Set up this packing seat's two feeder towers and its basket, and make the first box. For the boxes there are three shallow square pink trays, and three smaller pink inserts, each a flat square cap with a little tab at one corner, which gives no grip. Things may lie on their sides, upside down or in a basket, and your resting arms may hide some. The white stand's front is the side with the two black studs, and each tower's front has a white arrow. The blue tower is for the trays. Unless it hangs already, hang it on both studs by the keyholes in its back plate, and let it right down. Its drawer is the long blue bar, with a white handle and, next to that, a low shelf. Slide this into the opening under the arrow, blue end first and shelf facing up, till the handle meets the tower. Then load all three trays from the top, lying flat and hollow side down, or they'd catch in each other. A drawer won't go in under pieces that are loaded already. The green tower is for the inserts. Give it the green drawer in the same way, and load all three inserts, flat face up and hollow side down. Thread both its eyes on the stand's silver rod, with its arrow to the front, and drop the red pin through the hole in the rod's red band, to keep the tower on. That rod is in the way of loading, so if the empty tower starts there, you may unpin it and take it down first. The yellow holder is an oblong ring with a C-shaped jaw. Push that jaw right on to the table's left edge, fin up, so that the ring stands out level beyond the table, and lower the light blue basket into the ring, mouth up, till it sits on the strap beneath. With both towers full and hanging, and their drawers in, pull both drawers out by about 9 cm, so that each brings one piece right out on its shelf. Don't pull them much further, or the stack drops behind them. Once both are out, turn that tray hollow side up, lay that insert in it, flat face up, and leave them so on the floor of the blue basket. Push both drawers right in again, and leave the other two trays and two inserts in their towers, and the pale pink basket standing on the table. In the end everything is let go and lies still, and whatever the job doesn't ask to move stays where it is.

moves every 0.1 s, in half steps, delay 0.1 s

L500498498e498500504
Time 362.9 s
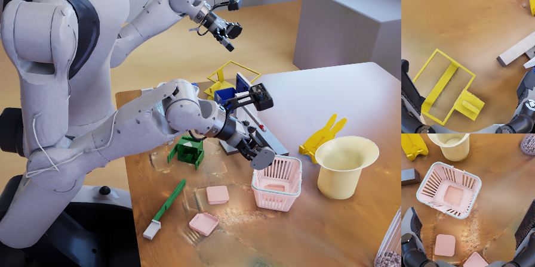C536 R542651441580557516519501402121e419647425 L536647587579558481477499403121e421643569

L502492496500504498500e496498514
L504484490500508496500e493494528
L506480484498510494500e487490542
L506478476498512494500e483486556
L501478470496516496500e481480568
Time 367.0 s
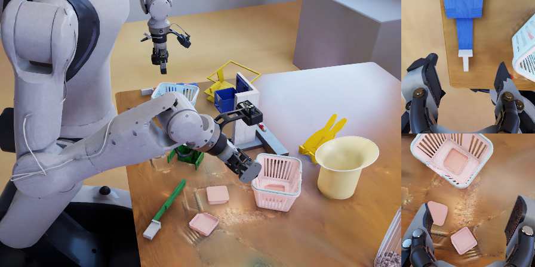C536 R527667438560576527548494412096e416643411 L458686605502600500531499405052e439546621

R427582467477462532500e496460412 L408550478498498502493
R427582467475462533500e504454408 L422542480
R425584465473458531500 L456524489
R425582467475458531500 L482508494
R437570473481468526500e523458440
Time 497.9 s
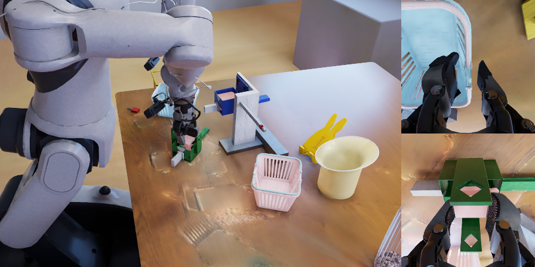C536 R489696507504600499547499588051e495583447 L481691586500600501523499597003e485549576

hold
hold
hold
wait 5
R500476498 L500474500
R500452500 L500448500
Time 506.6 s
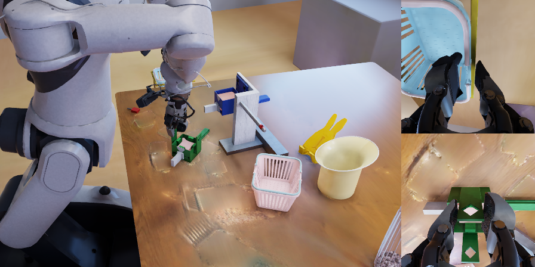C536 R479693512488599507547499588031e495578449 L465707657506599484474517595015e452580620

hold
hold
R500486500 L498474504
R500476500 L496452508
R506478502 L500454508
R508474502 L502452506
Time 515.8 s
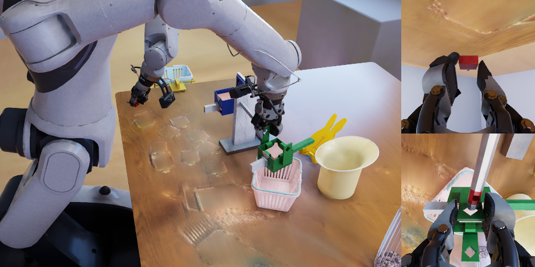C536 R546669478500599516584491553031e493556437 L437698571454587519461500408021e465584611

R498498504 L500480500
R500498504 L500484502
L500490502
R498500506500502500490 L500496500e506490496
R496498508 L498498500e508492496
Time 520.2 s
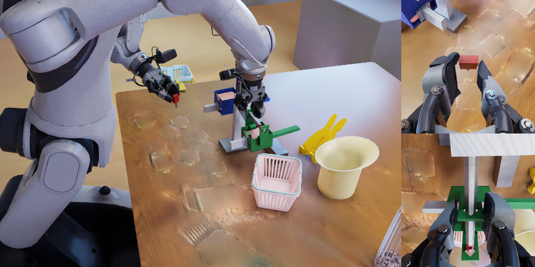C536 R537668501505599513593490536031e491555450 L480673534571547448443496418021e447586622

R494500514
R496500512
R496502510
R498502506
hold
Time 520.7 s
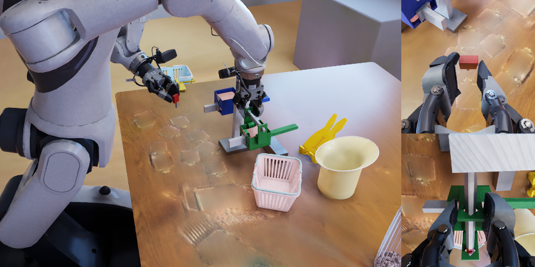C536 R537668502505599513593490536031e491556451 L480673534571547448443496418021e447586622

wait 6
R494500508498500502490
R492500514496500504490
R492500514
R494500512498500504490
R494500510498500506490e506520496
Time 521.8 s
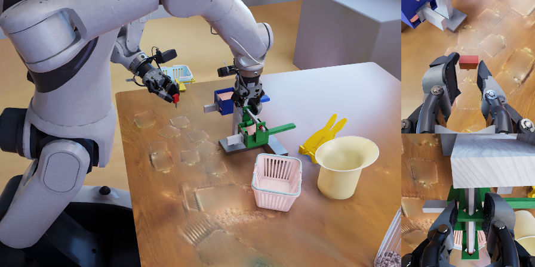C536 R535668505502599511593494536031e491558453 L480673534571547448443496418021e447586622

R496500512e508522492
R494502514500500506490
R494502510498500506490
R498502508
R498500504
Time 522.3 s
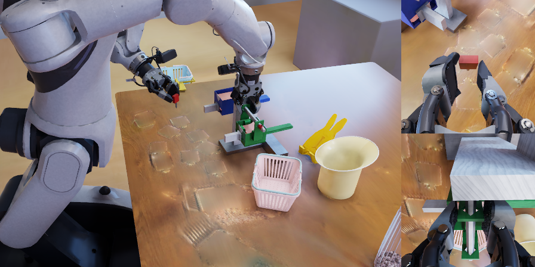C536 R534668507499599510593497536031e492560453 L480673534571547448443496418021e447586622

hold
hold
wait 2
R498500500500500500516
R500500500500500500516
R498500500500500500513
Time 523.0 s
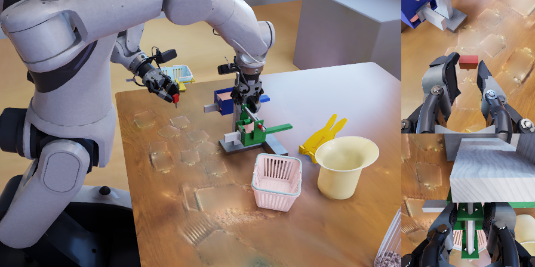C536 R535668508499599510593497536042e492560453 L480673534571547448443496418021e447586622

R496504498
R496504498
R496504498
R496504498
R498474492
R498446488
R495430466504514498500
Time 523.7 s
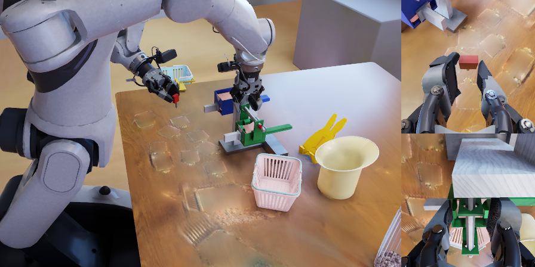C536 R535663507499599510593497536045e491556449 L480673534571547448443496418021e447586622

R487434446508530496500e490434416
R476454422510546496490e488438388 L524486480
R466470417516554498490 L547472461
R460484409518556498492 L571452437
R460486407518558496500 L579448430
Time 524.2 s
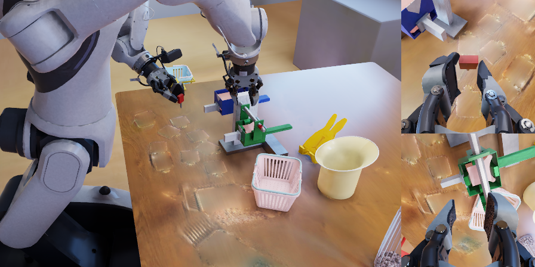C536 R530652489513597521599489490035e486543426 L489669527571548449443496418021e453586619

R458496407516558496500 L584442424
R458506411516558496500e462502385 L585442426
R458520411518558498500e464522383 L584440424
R454530415520558498500 L582442424
R454544413518558498500 L583446428500500498490
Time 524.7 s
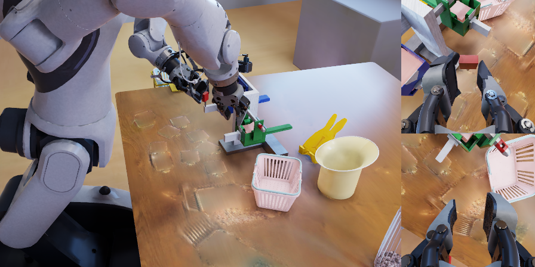C536 R523654469530592524582488444035e478544402 L508657511571548448443495418020e465584611

R452552415518558498500 L583450430
R452562413520558498500e456578401 L581458432
R450568415520558500500e448592403 L577468434e555480441
R455562427518552502500 L571480439e551480439
R459554439514544502500 L569484441
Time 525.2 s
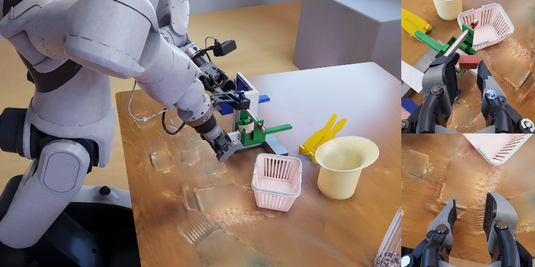C536 R516667447547586518541497409035e468558382 L529649494571548448443496418020e478581597

R473532469508524502500 L563494447
R480516490504508504500 L559498451
R492504502 L553502455
R492502502 L549504459
R492502502 L526504475e515494468
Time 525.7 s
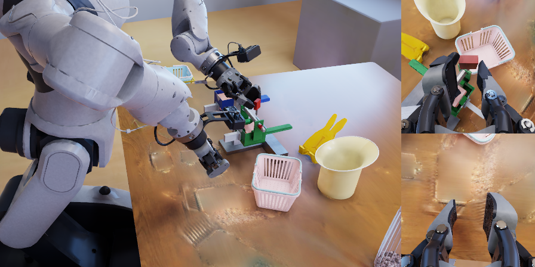C536 R513670444548586517534499406035e464563377 L542649484571547448443496418020e484581587

R494502502 L508502490e508490484
R494504502
R494504502
R494504502
R494502502
R494502502
R496502502
R496502502
R496502500
R496502500
R496502502
R496502502
R496502500
R496502500
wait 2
L502508498498498502490
L502516498
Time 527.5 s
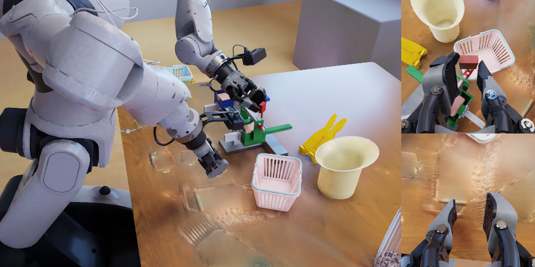C536 R513670444547586517535499406035e464564377 L543650483571547448443496418020e486581584

L500514498
L500512498
L500514498
L500516498
L500514498
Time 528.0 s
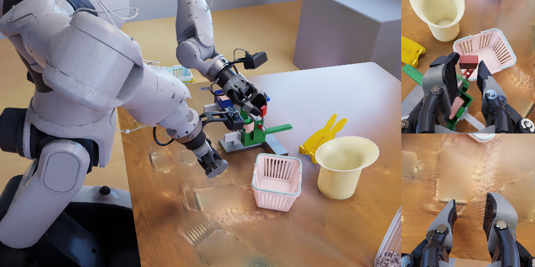C536 R513670444547586517535500406035e464564377 L543653482571548449444495417020e486582582

L500514500e504498492
L498510500e504494494
L498504500
hold
hold
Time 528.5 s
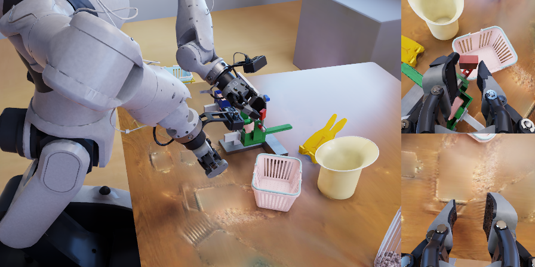C536 R513670445547586517535500406035e464564377 L543655482571548448443495418020e487582581

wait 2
L500502502500502502490
L502506502
L504510504
L502512504
L498512500
L500512500
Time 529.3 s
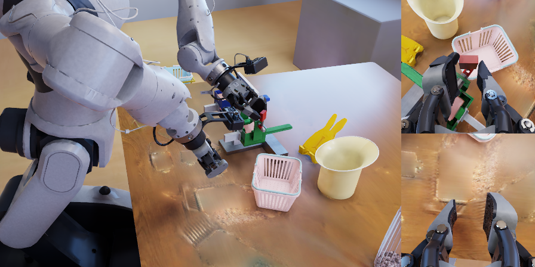C536 R513670445547586517535500406035e464564377 L543656482570548448443494418020e487583581

L500512500
L500516502
L498514504
L498508502
L498506502
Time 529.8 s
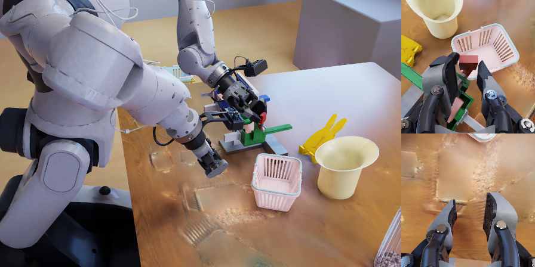C536 R513670445547586517535500406035e464564377 L543657482570548448443494418020e487584581

L498506502
L500504502e502494496
L500504502e502494496
L500504502
L500504502
L498502502
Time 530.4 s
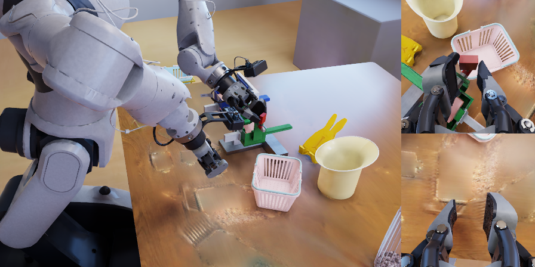C536 R513670445547586517535500406035e464564377 L543658482570548448443494418020e487583580

L498502502
hold
L500502502502500502514
L500502502502500502513
L500500500500500500511
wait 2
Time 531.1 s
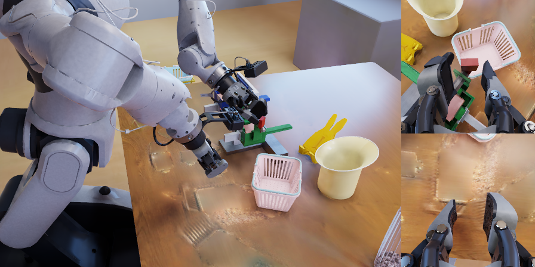C536 R513670445547586517535500406035e464564377 L543658482570549448443494418032e487582581

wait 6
L484480512
L468462523
L457448537500496506500
L451448547498490514500
L445458561497478528500
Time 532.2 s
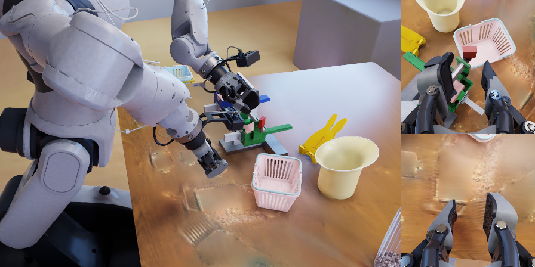C536 R513670445547586517535500406035e465564378 L534650491569554452449490415032e483577589

L441470571497470540500e471458555
R503498530 L441484571499466542500e475464543
R505498558e551508537 L447494571503464538500
R508498588 L445514569505462540500
R508500600 L443526565505462540500e496460502
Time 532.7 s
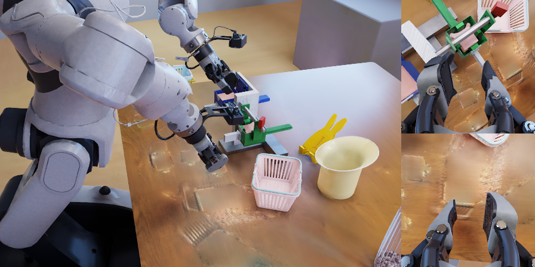C536 R514670453547586516533500406035e471566383 L521649508558577473482479404032e479571598

R508500610 L445538565511460536500
R508500610 L451544569515460534500
R508500610 L449560565517462534500
R508498610 L455570565517460530500e517498474
R506500594e548508587 L461566553515466526500
